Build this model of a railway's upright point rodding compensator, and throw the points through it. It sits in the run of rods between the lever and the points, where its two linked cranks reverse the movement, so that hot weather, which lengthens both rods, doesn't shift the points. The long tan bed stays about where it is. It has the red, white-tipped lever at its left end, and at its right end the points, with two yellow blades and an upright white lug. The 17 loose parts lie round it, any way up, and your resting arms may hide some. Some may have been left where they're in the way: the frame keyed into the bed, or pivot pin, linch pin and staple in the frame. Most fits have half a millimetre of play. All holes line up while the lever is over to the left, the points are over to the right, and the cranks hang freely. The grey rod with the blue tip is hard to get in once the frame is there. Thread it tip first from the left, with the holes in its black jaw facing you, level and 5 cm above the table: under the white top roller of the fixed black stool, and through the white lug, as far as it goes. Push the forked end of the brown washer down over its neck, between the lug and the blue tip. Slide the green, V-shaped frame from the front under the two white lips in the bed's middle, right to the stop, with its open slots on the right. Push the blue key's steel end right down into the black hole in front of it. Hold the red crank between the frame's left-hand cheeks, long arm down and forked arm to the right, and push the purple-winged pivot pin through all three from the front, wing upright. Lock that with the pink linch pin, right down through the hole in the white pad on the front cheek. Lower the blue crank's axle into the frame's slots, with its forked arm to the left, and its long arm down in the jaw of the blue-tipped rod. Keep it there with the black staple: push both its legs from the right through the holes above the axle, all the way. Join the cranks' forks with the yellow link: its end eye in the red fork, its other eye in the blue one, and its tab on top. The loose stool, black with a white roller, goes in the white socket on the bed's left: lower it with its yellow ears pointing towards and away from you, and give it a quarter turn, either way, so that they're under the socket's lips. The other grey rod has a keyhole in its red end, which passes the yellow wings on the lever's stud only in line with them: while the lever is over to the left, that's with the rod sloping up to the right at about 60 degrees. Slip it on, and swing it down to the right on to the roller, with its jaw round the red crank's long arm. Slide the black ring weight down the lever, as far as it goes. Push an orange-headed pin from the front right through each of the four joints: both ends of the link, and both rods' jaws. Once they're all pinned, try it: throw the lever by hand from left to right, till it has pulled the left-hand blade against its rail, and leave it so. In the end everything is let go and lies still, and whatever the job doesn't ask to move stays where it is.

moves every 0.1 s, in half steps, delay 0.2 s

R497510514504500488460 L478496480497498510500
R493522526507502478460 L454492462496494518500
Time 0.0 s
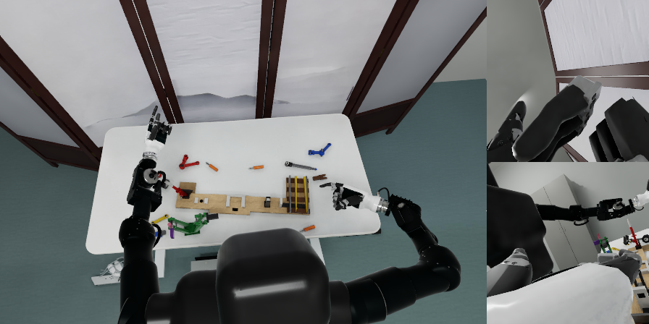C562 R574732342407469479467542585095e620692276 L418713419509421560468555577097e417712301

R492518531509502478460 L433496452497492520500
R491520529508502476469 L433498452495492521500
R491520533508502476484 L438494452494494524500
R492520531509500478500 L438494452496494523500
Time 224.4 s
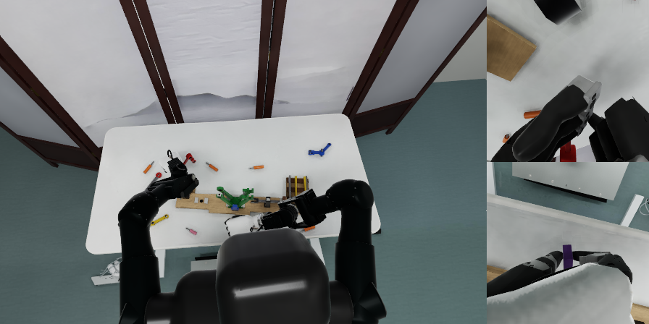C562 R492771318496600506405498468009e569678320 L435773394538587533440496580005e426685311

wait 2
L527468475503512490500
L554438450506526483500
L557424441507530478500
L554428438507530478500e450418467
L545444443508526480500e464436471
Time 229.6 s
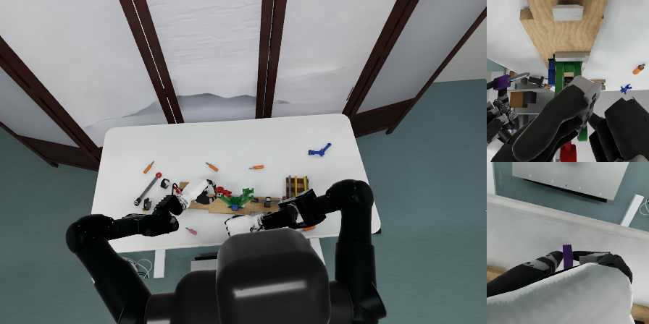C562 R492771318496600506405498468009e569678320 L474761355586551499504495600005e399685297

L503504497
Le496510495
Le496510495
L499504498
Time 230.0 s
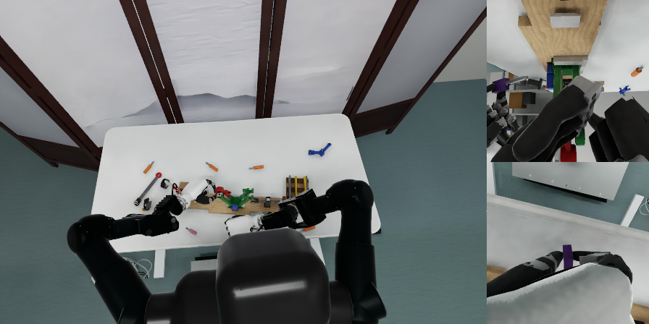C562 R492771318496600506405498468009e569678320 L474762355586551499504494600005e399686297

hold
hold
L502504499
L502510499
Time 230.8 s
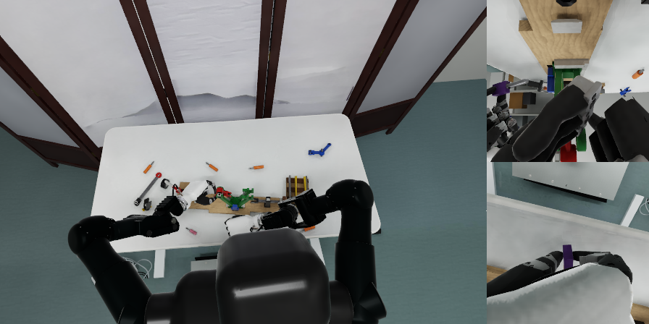C562 R492771318496600506405498468009e569678320 L474764355586551499504495600005e399688297

L504504501500500494500
L506510500500500487500
L504518499499500485500
L504518499499498485500
L501512497497498492500
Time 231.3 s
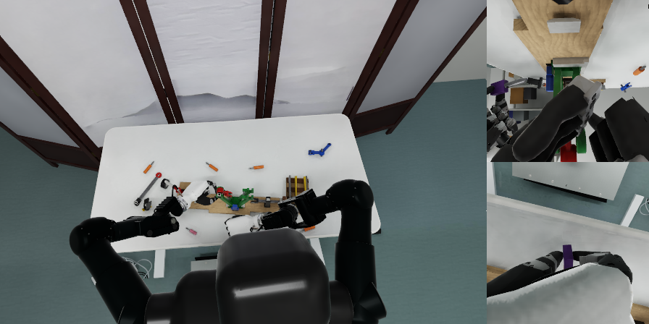C562 R492771318496600506405498468009e569678320 L475765355590544499505493600005e398691296

L503512497497500492500e493528488
L506512500500500487500e494536485
L498518494497498492500
L499510496
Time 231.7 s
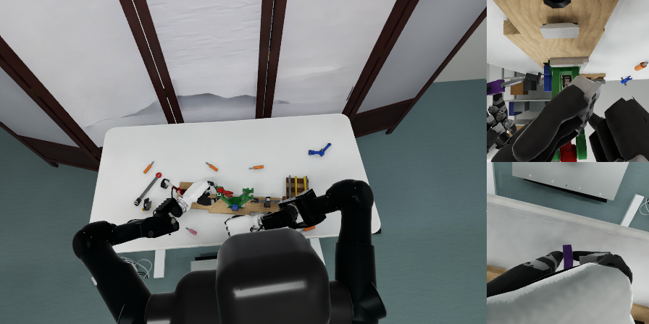C562 R492771318496600506405498468009e569678320 L476767355593537499504493600005e398696295

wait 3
L500502500
L500506500501498497500
L500504500
hold
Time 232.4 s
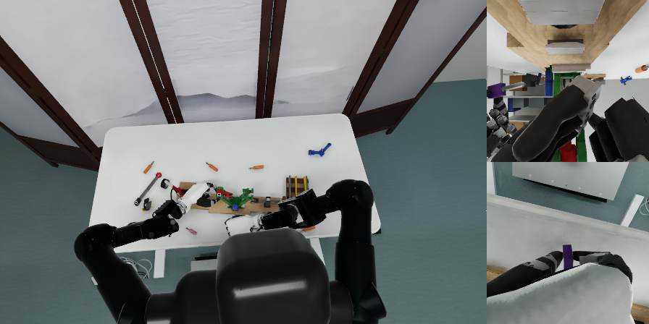C562 R492771318496600506405498468009e569678320 L475768355593536499503494600005e398698294

hold
hold
R475476513506514500496
R451452529513530502496
R436440530516532503496
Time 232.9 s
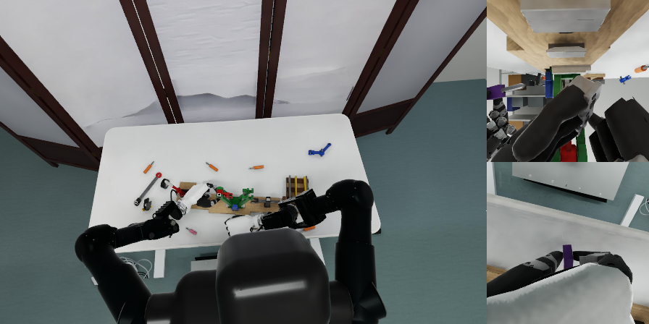C562 R492770318496600507404498471009e568677320 L475769355593536500502494600005e398699294

R439444526514530503496
R439444525516530503496
R439444526515530501496
R461468510509514501496e477512502
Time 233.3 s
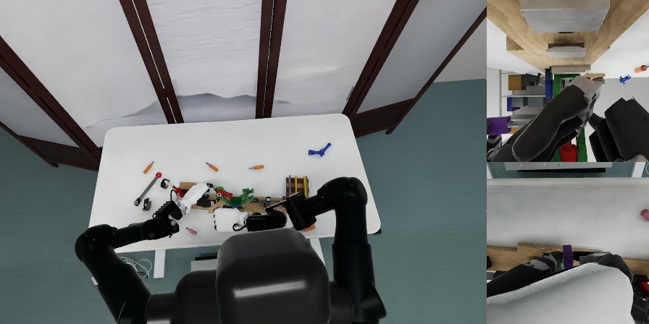C562 R479759326497598518400498496009e563674320 L475769355593536500502494600005e398699294

R487492498e499516503
R505508496
hold
hold
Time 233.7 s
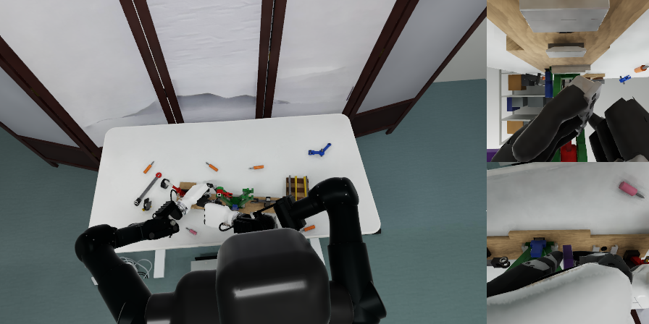C562 R473753328498597524400497506009e558675320 L475769355593536500502494600005e398699294

hold
R501500502
R501500504
R499500504
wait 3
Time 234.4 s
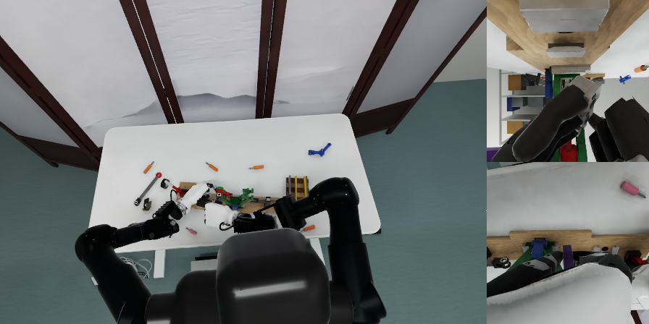C562 R473753328499597523400497506009e559675320 L475769355593536500502494600005e398699294

R499500504
R500500511
R500500513
R501498508
Re506510500
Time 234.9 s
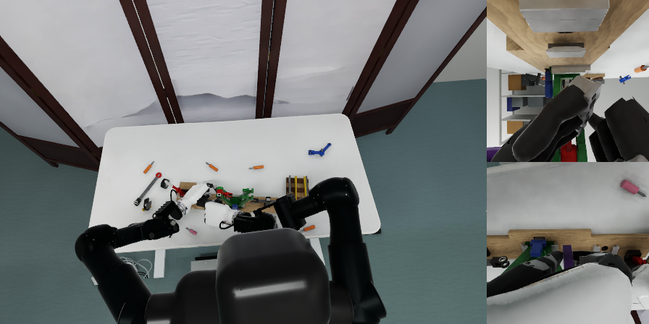C562 R473754329499597523400497506009e559675320 L475769355593536500502494600005e398699294

Re504510501
hold
hold
hold
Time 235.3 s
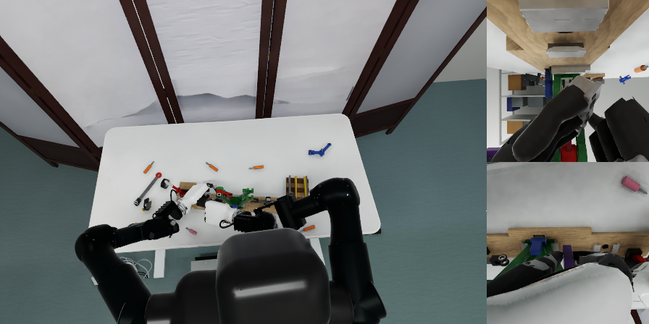C562 R473754330499597523400497506009e560676320 L475769355593536500502494600005e398699294

R500500506
R500500511
R500500513
R501500508
R502498506
